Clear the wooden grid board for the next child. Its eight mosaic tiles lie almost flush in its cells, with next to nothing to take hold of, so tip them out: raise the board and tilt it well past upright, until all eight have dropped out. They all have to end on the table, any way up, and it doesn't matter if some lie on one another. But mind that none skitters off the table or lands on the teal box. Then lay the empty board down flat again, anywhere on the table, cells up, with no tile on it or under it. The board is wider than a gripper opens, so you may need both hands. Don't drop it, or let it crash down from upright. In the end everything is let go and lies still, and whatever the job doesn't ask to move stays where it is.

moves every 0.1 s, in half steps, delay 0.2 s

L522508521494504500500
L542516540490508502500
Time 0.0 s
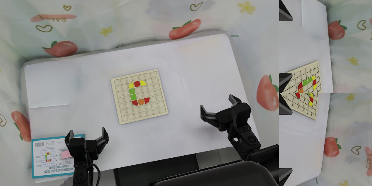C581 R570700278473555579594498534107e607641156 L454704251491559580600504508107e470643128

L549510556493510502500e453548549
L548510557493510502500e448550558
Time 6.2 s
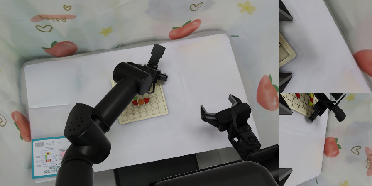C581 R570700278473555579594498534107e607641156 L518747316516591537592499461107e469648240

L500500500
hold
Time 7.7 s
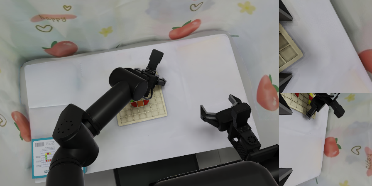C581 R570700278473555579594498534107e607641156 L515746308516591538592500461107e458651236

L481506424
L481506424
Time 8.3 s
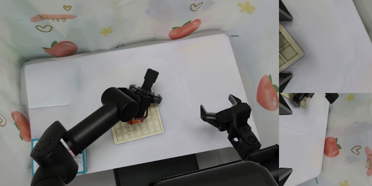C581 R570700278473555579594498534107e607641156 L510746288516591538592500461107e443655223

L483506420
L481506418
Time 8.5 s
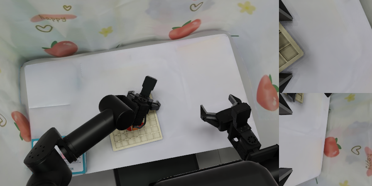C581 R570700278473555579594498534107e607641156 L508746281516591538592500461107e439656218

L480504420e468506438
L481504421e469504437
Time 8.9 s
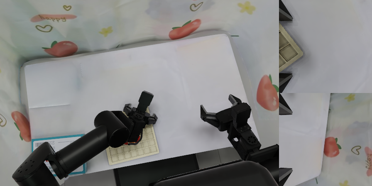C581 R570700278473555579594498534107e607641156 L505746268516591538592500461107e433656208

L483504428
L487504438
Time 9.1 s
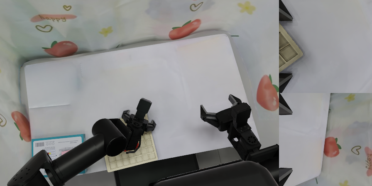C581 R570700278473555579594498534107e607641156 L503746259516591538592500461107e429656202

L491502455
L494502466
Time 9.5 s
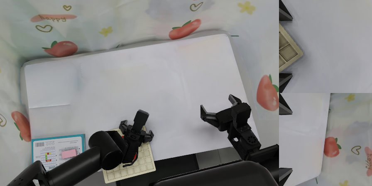C581 R570700278473555579594498534107e607641156 L501746251516591538592500461107e426655197

L504476501
L503458503
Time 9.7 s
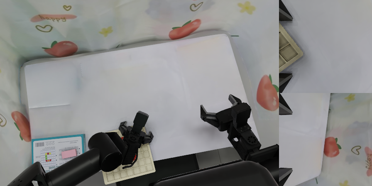C581 R570700278473555579594498534107e607641156 L501746250516591537592500461107e426654197

L492446479507488490500
L479442452509474481500e457470417
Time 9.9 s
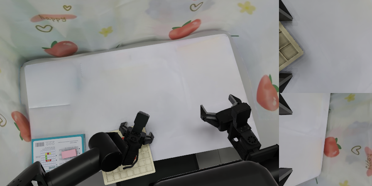C581 R570700278473555579594498534107e607641156 L502742249516592537592500461107e424653196

L473450421505470480500e454462401
L476450418505468480500
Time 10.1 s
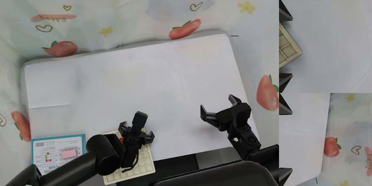C581 R570700278473555579594498534107e607641156 L500736247518588543595495469107e420651190

L477450420504468479500
L477450420504470479500
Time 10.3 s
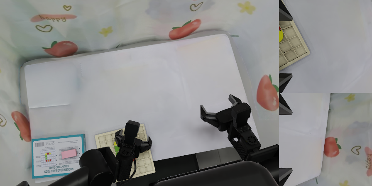C581 R570700278473555579594498534107e607641156 L498732242519586547597491478107e417647183

L486472445500484489500
L498496470
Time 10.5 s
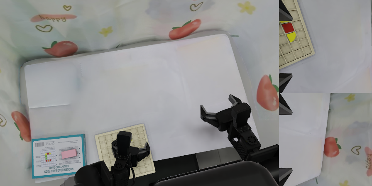C581 R570700278473555579594498534107e607641156 L494724234520582553598482492107e413642174

L501500496
hold
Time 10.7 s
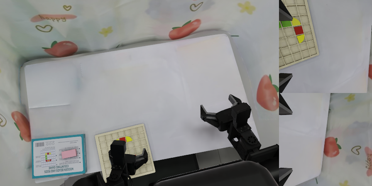C581 R570700278473555579594498534107e607641156 L494724231520583552598481494107e412639172

hold
L497496489504486490460
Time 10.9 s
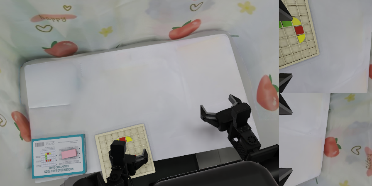C581 R570700278473555579594498534107e607641156 L494724230520583552598480494107e412639172

L492492476508474483460
L488498458505472480460
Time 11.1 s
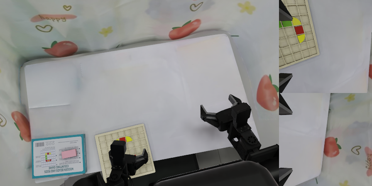C581 R570700278473555579594498534107e607641156 L494723231520581555597477497099e412639170

L489500454505472480472
L488500455504472482485
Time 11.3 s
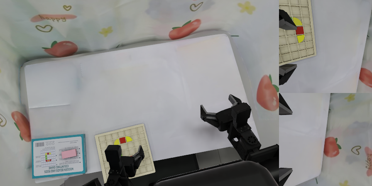C581 R570700278473555579594498534107e607641156 L493722228520578560595470507066e413638167

L492500453504472479493
L495498456507472479500
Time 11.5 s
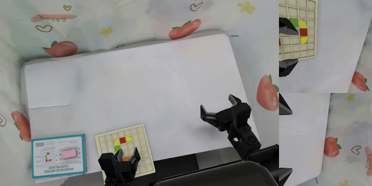C581 R570700278473555579594498534107e607641156 L491721225519575564592463516053e414637163

L495500456505472480500
L495498456507472479500
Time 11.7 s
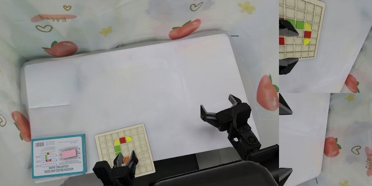C581 R570700278473555579594498534107e607641156 L489721222517571568586456524051e415638159

L495498456507470479500
L495502453507470479500
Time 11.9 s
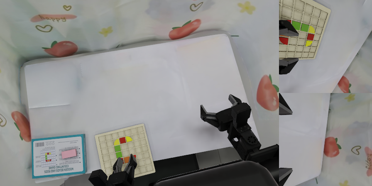C581 R570700278473555579594498534107e607641156 L489720218515567573580448531051e418639155

L498500456508472477500
L496500455508474477500
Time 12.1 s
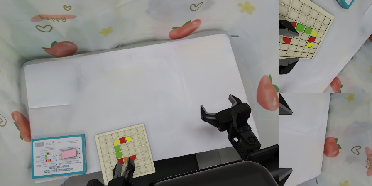C581 R570700278473555579594498534107e607641156 L487720215512563576571441538051e422640151

L498500456508474477500e540502455
L498500453508474477500e543502455
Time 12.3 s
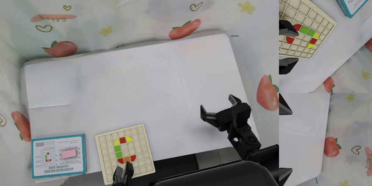C581 R570700278473555579594498534107e607641156 L486719211510559580562434542051e425640147

L496500452508472477500
L499504449512476476500
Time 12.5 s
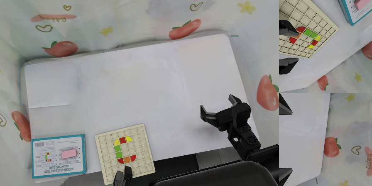C581 R570700278473555579594498534107e607641156 L486719207507556583552427545051e429641144

L506506448515478476500
L509514445518482476500
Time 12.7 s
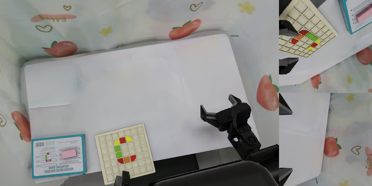C581 R570700278473555579594498534107e607641156 L485719203504552585544422546051e432641141

L512518445521486476500e553490456
L506530450522488477500e556496462
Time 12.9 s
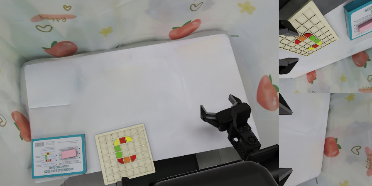C581 R570700278473555579594498534107e607641156 L486721196503545589530414542051e437641137

L500540453524486478500
L499552472526490481500
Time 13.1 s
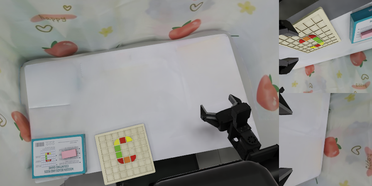C581 R570700278473555579594498534107e607641156 L487723191503536593520408535051e443641134

L500564486528494482500
L497564514528496485500
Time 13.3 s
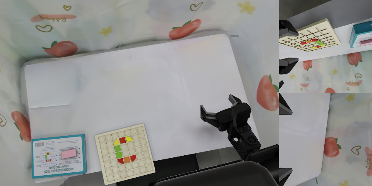C581 R570700278473555579594498534107e607641156 L488728187502527596511404526051e449644133

L497556535527496490500
L498542540521496492500
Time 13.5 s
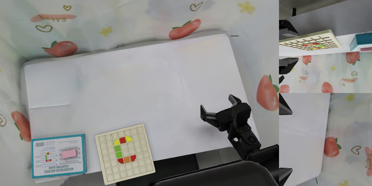C581 R570700278473555579594498534107e607641156 L488734187502517599504401516051e456649136

L499524541514498497500
L499510538508500500500
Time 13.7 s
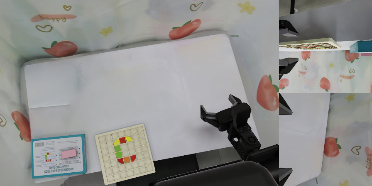C581 R570700278473555579594498534107e607641156 L487739190501508600501400508051e460654141

L499506533506500500500
L501504525506500500500
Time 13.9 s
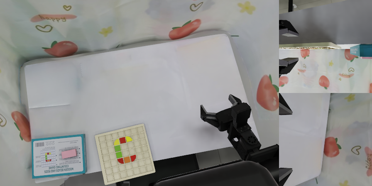C581 R570700278473555579594498534107e607641156 L487740194501505600501400505051e462657144

L500504523506498500500
L500502520
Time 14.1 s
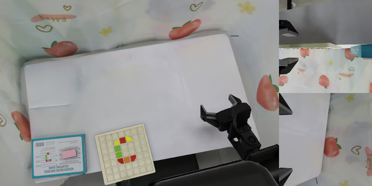C581 R570700278473555579594498534107e607641156 L487740196501504600501400504051e463658146

L500502517504500498500
L499502516
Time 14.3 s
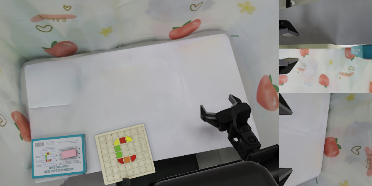C581 R570700278473555579594498534107e607641156 L487741198501502600501400502051e464659147

L500502517504500498500
L502502513
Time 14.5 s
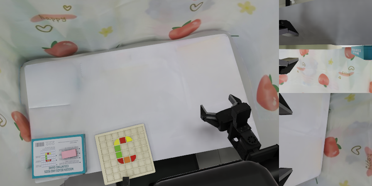C581 R570700278473555579594498534107e607641156 L487741199501501600500400501051e464660148

L500500508
hold
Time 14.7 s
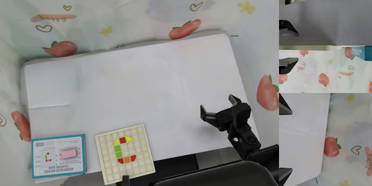C581 R570700278473555579594498534107e607641156 L487741200501500600500400500051e464660148

hold
hold
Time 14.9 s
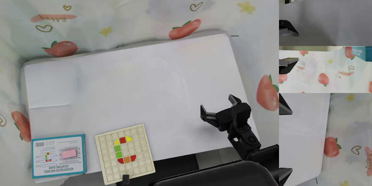C581 R570700278473555579594498534107e607641156 L488741201501500600499400500051e465660149

hold
L500500500500500500460
L500500500500500500460
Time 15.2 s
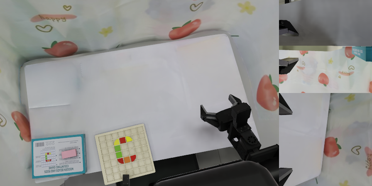C581 R570700278473555579594498534107e607641156 L488741201501500600499400500051e465660149

L500500500500500500462
L500500500500500500480
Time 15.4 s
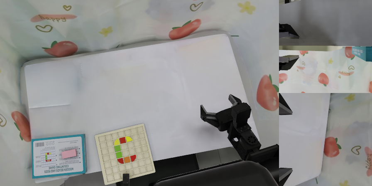C581 R570700278473555579594498534107e607641156 L488741201501500600499400500020e465660149

L500502500499500501492
L500502500500500500492
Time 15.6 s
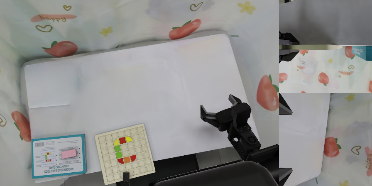C581 R570700278473555579594498534107e607641156 L488741201501499600499400499009e465660149

L500502500500500500492
L499468507495500517492
L500434514491500533492
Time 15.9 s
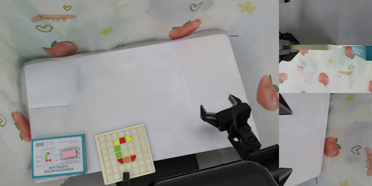C581 R570700278473555579594498534107e607641156 L488741201501499600500400499009e464660148

L500418520494500536493
L506420528494502536492
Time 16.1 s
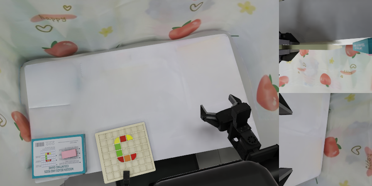C581 R570700278473555579594498534107e607641156 L487735204500504600513401504009e460657144

L507428548494504536492
L507436559495506534492
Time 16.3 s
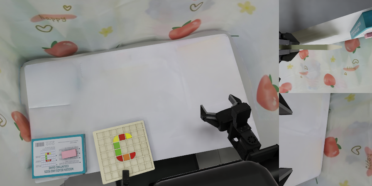C581 R570700278473555579594498534107e607641156 L487728207500507600527404507009e456653141

L508450563495506531492e478502512
L509460566498506528492e486506514
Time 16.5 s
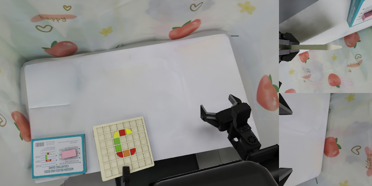C581 R570700278473555579594498534107e607641156 L488722212501512599539409510009e452653141

L502472549498502523492
L504474554499504524492
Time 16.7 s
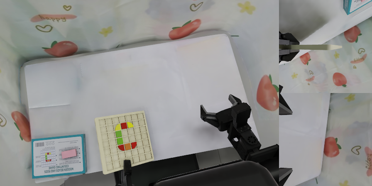C581 R570700278473555579594498534107e607641156 L489718219501514599549414511009e450653143

L508472563499506527492
L504474562500506523492e489500506
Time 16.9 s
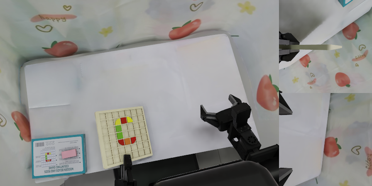C581 R570700278473555579594498534107e607641156 L489716224501516599556418513009e449654145

L503476564499506524492e490496502
L503474564496504527492
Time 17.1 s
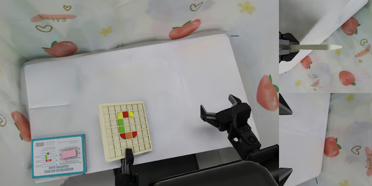C581 R570700278473555579594498534107e607641156 L490714231503516599564424511009e447654146

L504476559499504524492
L507474565502506524492
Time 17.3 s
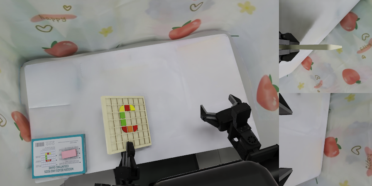C581 R570700278473555579594498534107e607641156 L491712237503520598571431512009e446654147

L511476569501506528492
L507474562502506524492
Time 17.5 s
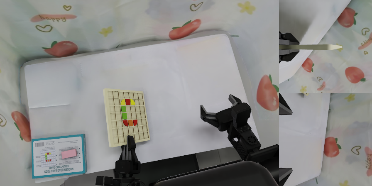C581 R570700278473555579594498534107e607641156 L492710243503521598577438511009e445655149

L510476562502506524492
L516480568501508531492
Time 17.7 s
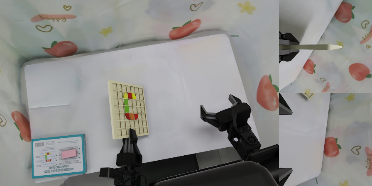C581 R570700278473555579594498534107e607641156 L493708249503522598583445510009e443655151

L512480553502506521492
L514482552503508523492
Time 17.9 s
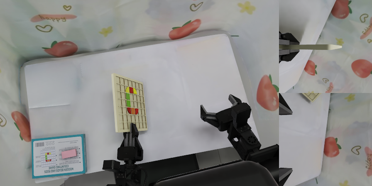C581 R570700278473555579594498534107e607641156 L495708255503524597589456508009e442656153

L522490555501510534492
L527486556502510535492e509516525
